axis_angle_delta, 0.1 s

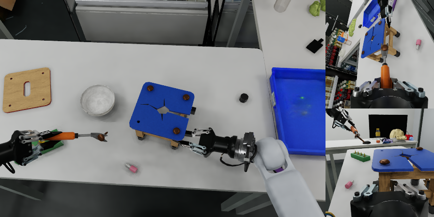R 478 -7 86, 20 95 -24, 98 -20 0, 24. L 413 326 194, 56 -63 -54, -65 6 -76, 21. Camera 167 14 896, 45 3 -89, 7 -100 0

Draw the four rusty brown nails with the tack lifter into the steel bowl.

right gripper: 0.0
left position: 1.4 2.3 -0.6; rotation: 0.59 -0.78 -0.20 5.0; gripper: 0.0
